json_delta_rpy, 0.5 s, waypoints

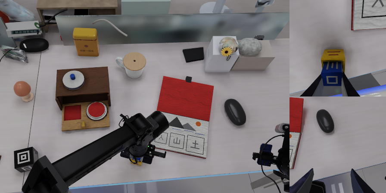R 233 -430 169, 63 -14 -77, -21 -98 0, 59. L 263 -30 53, 0 -1 -100, -31 -95 1, 28. Camera 30 15 865, 49 -9 -86, -7 -100 7

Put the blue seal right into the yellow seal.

{"right": {"position": {"x": 0.0, "y": 0.1, "z": 0.2}, "grip": 0.68}, "left": {"position": {"x": -0.9, "y": 2.1, "z": -0.2}, "rotation": {"roll": 0.7, "pitch": 0.2, "yaw": 0.0}, "grip": 0.59}}
